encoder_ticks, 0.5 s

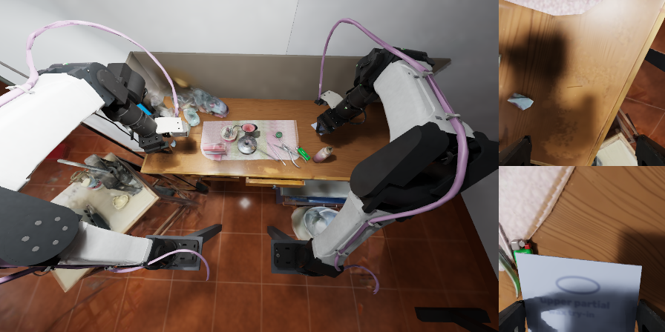R joints -14 130 120 -76 -6 -48, 449 -320 127, 9 8 -99, 57 -82 -2, 66. L joints 5 108 91 -73 4 76, 353 247 143, 0 -6 -100, -95 -33 2, 62. Camera 136 -45 579, 31 1 -95, 3 -100 0
1892,3524,3408,1186,1980,1501,66,2102,3277,3079,1220,2091,2908,62

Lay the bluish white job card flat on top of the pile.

1992,3500,3397,1186,1989,1565,61,2237,3269,3059,1235,2121,2958,62
